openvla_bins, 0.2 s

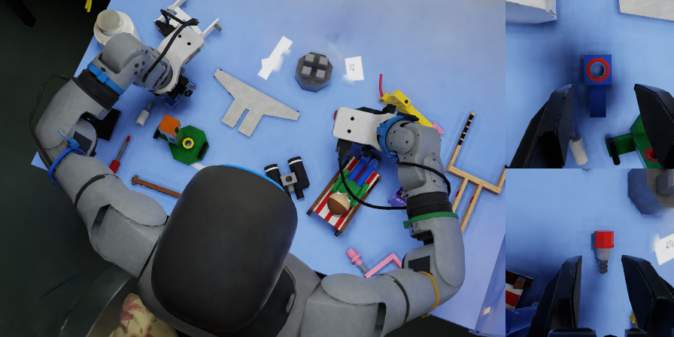R 175 -79 1001, -41 -24 88, 22 -96 -16, 30. L -128 -150 1005, 21 -1 98, 76 63 -16, 45. Camera 1008, 0 -22 -98

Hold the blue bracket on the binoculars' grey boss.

128 128 128 128 128 128 97 131 127 141 128 128 128 140
